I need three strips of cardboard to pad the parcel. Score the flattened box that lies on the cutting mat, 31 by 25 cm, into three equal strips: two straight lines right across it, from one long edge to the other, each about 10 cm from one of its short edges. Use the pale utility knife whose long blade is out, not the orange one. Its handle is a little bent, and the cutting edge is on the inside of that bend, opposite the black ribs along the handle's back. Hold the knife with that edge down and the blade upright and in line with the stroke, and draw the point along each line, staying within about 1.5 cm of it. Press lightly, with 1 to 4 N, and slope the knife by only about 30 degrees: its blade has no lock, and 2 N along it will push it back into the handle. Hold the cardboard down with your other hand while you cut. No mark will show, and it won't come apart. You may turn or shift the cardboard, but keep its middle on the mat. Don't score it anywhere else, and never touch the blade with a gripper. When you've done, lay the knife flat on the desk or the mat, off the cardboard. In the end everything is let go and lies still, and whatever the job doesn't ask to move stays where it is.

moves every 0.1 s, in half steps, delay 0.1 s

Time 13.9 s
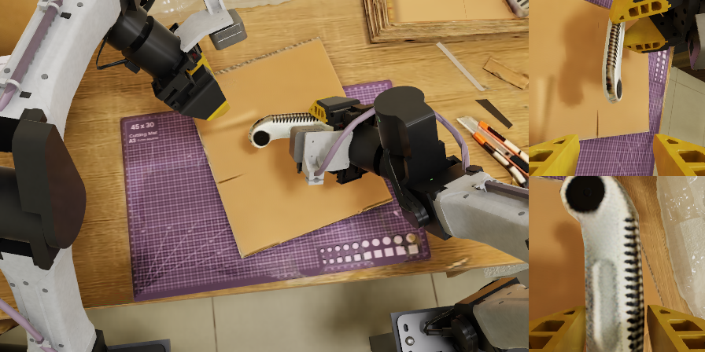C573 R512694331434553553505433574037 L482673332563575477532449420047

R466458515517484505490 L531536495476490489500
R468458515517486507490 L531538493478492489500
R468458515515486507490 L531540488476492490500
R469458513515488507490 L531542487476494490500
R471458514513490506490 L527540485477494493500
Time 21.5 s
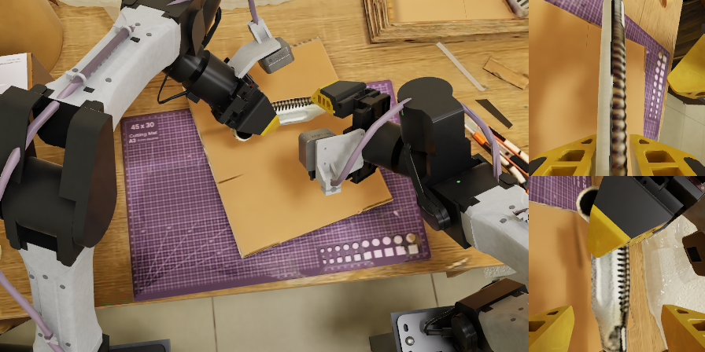C573 R513681327428549550496426567056 L499688331569567474533438429016

R511558470499524456495 L494508534530510538500
R511572478498530451491 L488516532529510542500
R516576482497536449491 L483520535530510545500
R521578486495538448491 L481522540530510547500
R519566491499540449491 L481528542529508549500
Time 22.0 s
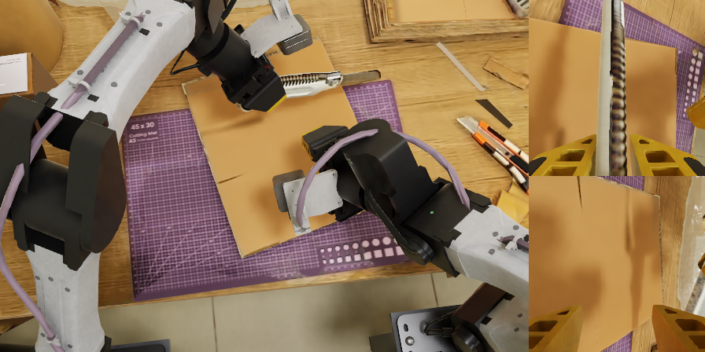C573 R511694315453572550476434571041 L501683339554584489536465414016

R513550498504540453491 L478538544529508549500
R507546498507540456491 L473550542527508550500
R507546496507540456491 L465570533525506549500
R506546494507538456491 L458582527525506547500
R511546491510534467491 L462576514514502538500
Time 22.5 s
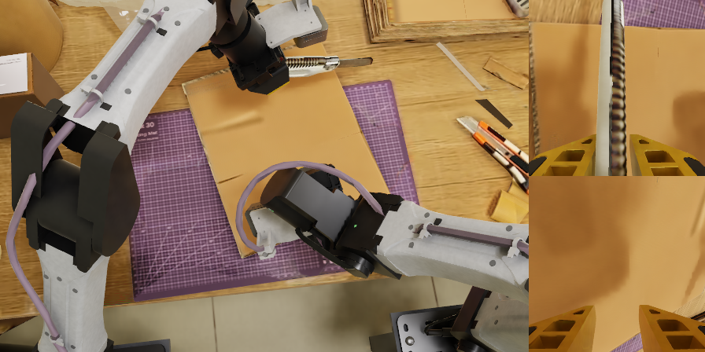C573 R511706309489585552464448577024 L500685348536593507535493407016

R512544489513530479491 L462564495501500532500
R517536491511524485491 L471542498499498523500
R521530492509518492493 L478540495499498518500
R523524494507514498494 L481538494497498516500
R525526493507510498495 L481538492495498515500
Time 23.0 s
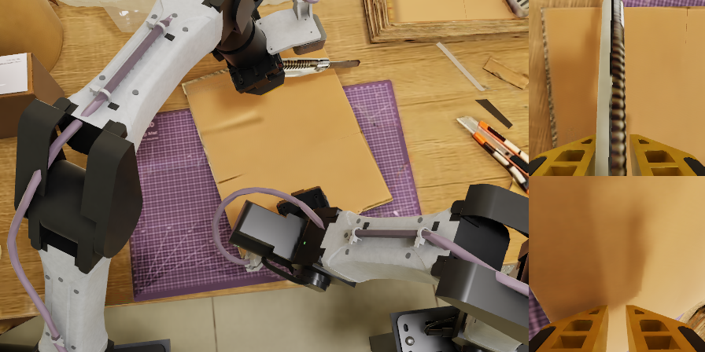C573 R511712306502583556468448579006 L497689348528595509535498406016

R533532487504508493495 L485532493496498513500
R540534487503506490500 L491526495497498510500
R537530488502506492500 L493524496496498505500
R536530490502504492500 L497518497
R537530488503504490500 L498510499
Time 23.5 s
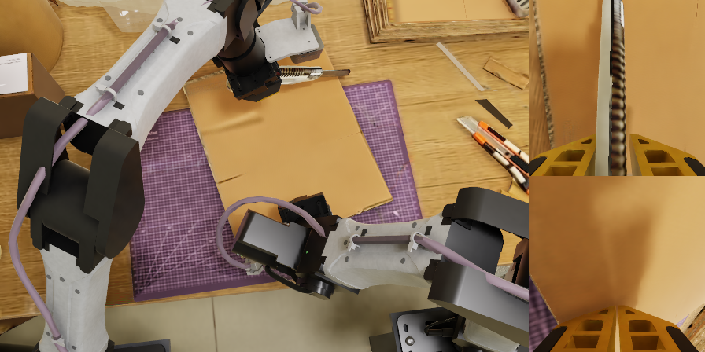C573 R512714305501582557470446578000 L495692347523597507535499406016

R540534485501504490506
R542534486497504489500
R542534486495504488500
R540534485493504488500
R540534485493504488500
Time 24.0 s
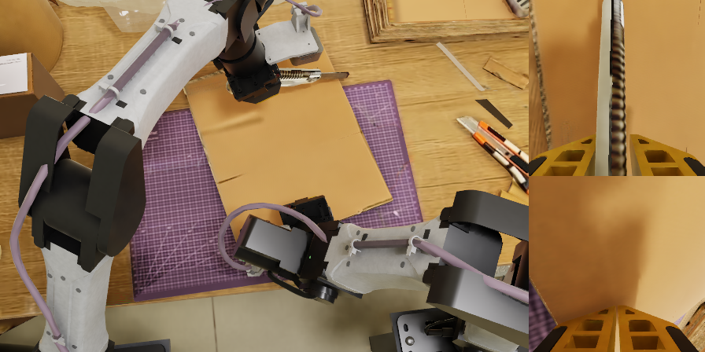C573 R512714305500580559471443577000 L495693347523597507536499407016

R540534485493504488500
R540534485493504488500
R540534485493504488500 L501496502
R540534485493504488500
R540534485493504488500 L502496501
R540534485493504488500 L502496501
R540534485493504488500
R540534485493504488500
R540532485493502488500 L502496501
R540532485494502486500
R540532485494502486500 L502496501
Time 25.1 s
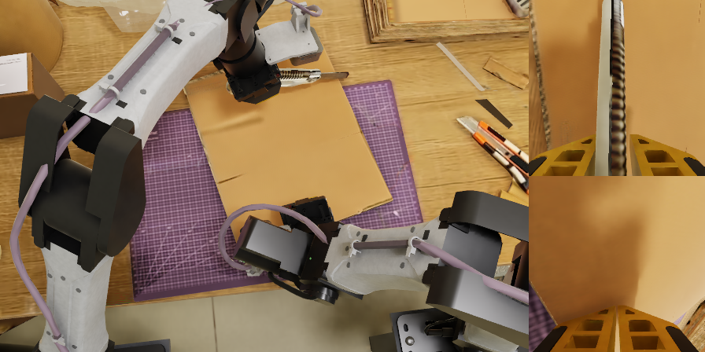C573 R512714305500580560471442577000 L495693347523597507536499407016

R540532485491502487500
R538532485491502487500
R540532485492502485500
R538532486493502488500
R538532486493502488500
R540532485492502485500
R540532485491502487500
R538532486491502487500
R538532485491502487500
R538532485491502487500
R538532486491502487500
R538532486491502487500 L502498494
R538532485491502487500 L505498485
R538532485491502487500 L495506482
R538532486493502488500 L486514479
R538532486493502488500 L475516478
R538532485492502485500 L467516479
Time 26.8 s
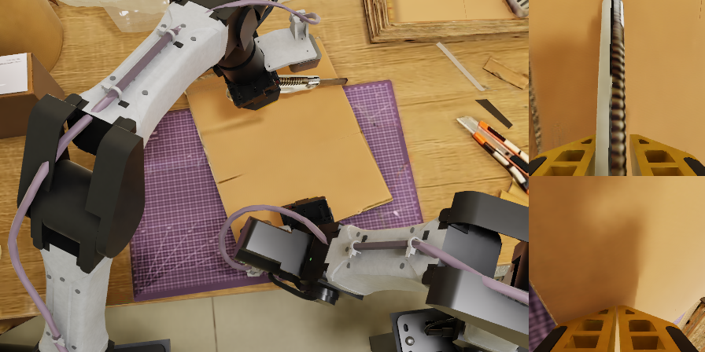C573 R512714305500580560471442576000 L495696345524597507536498407016

R538532485492502485500 L458522474
R538532486491502487500 L446530473
R536532486491502487500 L432526469497502510500
R536532486491502487500 L421522465495502515500
R536532486491502487500 L416516466497502518500
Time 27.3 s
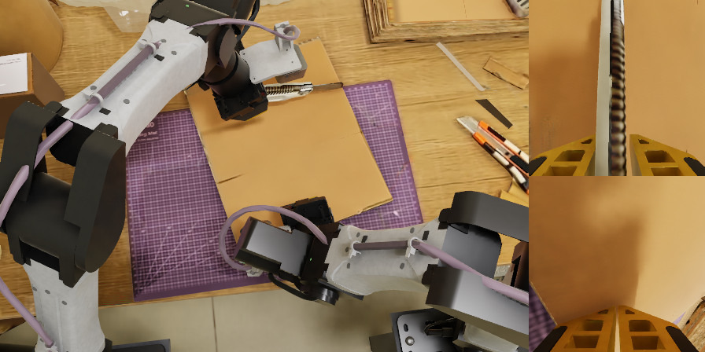C573 R512714305500580560472442576000 L489699342528596507536497407016

R536532486493502488500 L418512469497504518500
R536530486493502488500 L418510469498504520500
R538532486491502487500 L418508469498504520500
R538532486491502487500 L417508464498504520500
R538532486491502487500 L416510466498504520500
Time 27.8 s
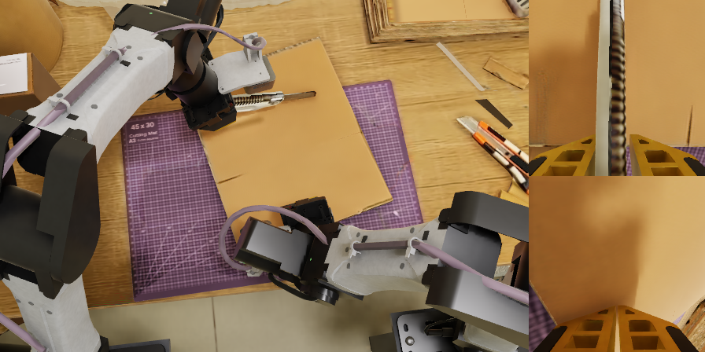C573 R512714305500580560472442576000 L477699338524597506536497407016

R538532485491502487500 L417510464496504520500
R538532485491502487500 L417510464496504520500
R538532485491502487500 L417510464496504520500
R538532486491502487500 L417508462496504520500
R538532486491502487500 L417508462495504522500
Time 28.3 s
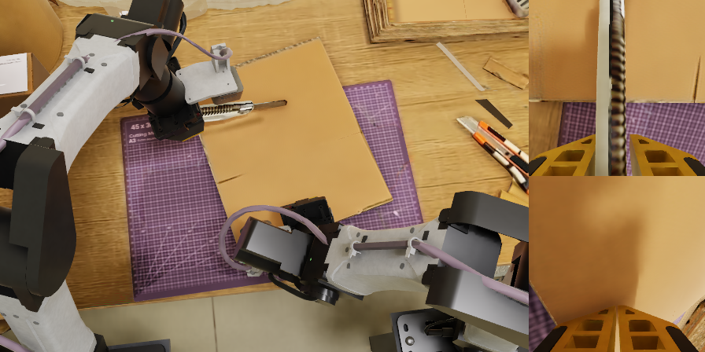C573 R512714305500580560472442576000 L467699334520598504536497407016

R538532485491502487500 L418508460495504522500
R536532484492502485500 L418510460495504522500
R536532484491502487500 L418510460495504522500
R536530486493502488500 L418510460495506522500
R538530486493502488500 L419510458494506521500
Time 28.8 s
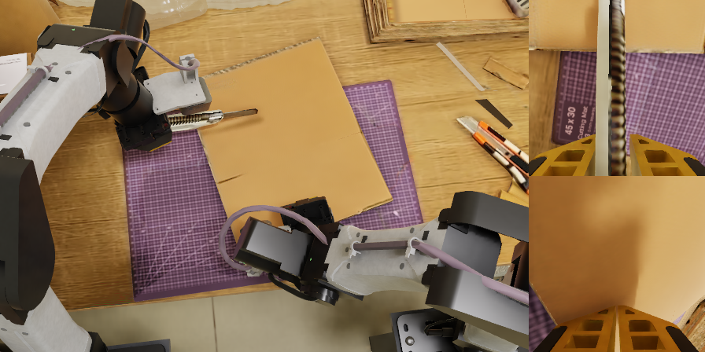C573 R512714305500580561472442576000 L454698330515599504537498407016

R538530486491502487500 L417510456494506521500
R538532486491502487500 L417510456494506521500
R536532486491502487500 L419510456494506521500
R536532486491502487500 L422510455492506520500
R536532486491502487500 L422510455492506520500
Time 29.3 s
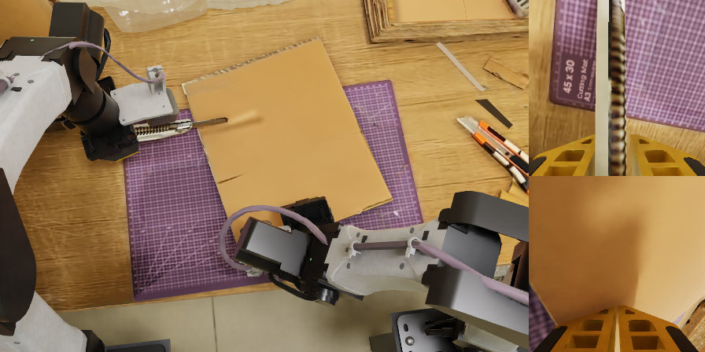C573 R512714305500580561472442576000 L442698326511599503537499407016

R536532486491502487500 L420510453492506520500
R536530486493502488500 L426510454492506520500
R536530486493502488500 L432510456489506522500
R538532486491502487500 L445510460490506518500
R538532486491502487500 L453510463491506516500
